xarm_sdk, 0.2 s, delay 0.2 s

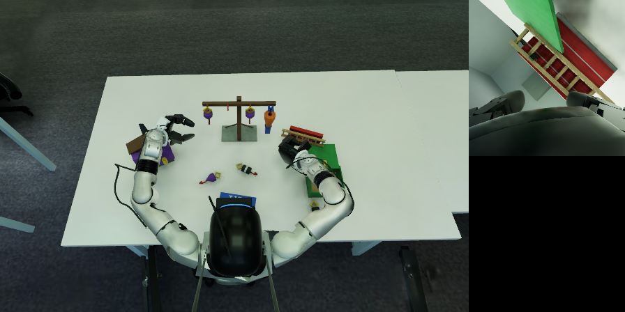R 412 -241 109, 77 -57 -30, 23 67 -70, 44, tips -30 60 130, -31 112 124, -56 44 53. L 417 151 192, 6 -98 -19, 98 9 -16, 42, tips 26 58 123, 31 112 125, 53 41 49. Camera -126 -10 995, 48 1 -88, 0 -100 -2
right.set_servo_cartesian([412.0, -240.8, 108.7, -112.9, 40.2, -141.9])
right.set_gripper_position(391)
right.move_thumb(-30.3, 59.8, 129.7)
right.move_index(-31.4, 111.8, 124.4)
right.move_middle(-56.1, 43.8, 53.1)
left.set_servo_cartesian([417.4, 151.0, 191.6, -139.9, 75.6, 134.6])
left.set_gripper_position(375)
left.move_thumb(25.7, 58.0, 122.9)
left.move_index(30.8, 112.3, 125.0)
left.move_middle(52.8, 40.5, 48.7)

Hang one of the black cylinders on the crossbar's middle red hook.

right.set_servo_cartesian([406.4, -235.0, 128.0, -134.3, 54.4, -161.1])
right.set_gripper_position(371)
right.move_thumb(-30.4, 59.6, 129.7)
right.move_index(-31.1, 111.0, 124.3)
left.set_servo_cartesian([383.0, 145.3, 153.3, -163.2, 60.8, 101.2])
left.set_gripper_position(343)
left.move_thumb(25.8, 57.5, 123.0)
left.move_index(31.0, 113.1, 125.0)
